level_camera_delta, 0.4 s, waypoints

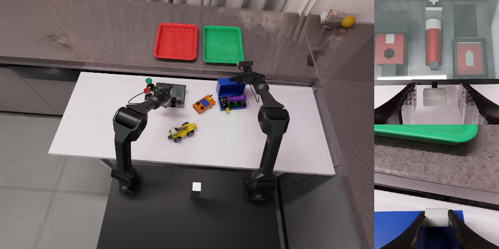R 320 881 759, -9 72 69, 99 0 13, 22. L -82 931 613, 5 88 48, 100 -1 -10, 43. Camera 995, 2 89 46, 100 -2 0

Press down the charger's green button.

R502491489498500499495 L482462505500500502501
